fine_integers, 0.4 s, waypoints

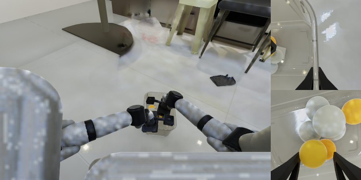R 514 -93 61, 4 17 -98, 94 -33 -2, 51. L 391 -38 118, 4 -35 -94, -98 15 -10, 7. Base. Camera 63 58 744, 69 0 -72, 0 -100 0
51402,-9302,6081,-24633,-17442,-2010,5146,39138,-3803,11781,18793,-22253,4396,725,0,0,0

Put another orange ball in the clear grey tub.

51712,-9271,6037,-24693,-17512,-2216,5404,39141,-3782,11778,18798,-22249,4382,243,-2,-1,3
